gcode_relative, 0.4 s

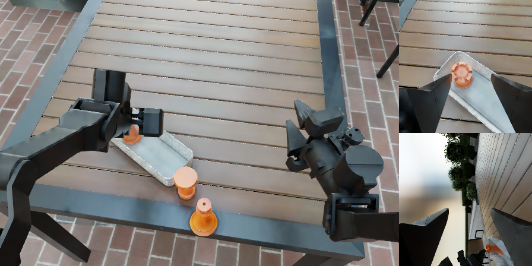R 484 -162 200, 92 39 0, 0 0 -100, 65. L 508 210 116, 65 1 -76, 1 -100 0, 61. Camera 74 7 728, 55 4 -83, 7 -100 0

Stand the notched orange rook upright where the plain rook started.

T1 G91 G1 X0.0 Y0.0 Z0.0 A0.0 B0.0 C0.0 S65.1
T2 G91 G1 X3.6 Y9.4 Z-4.7 A0.1 B-0.1 C1.3 S61.1
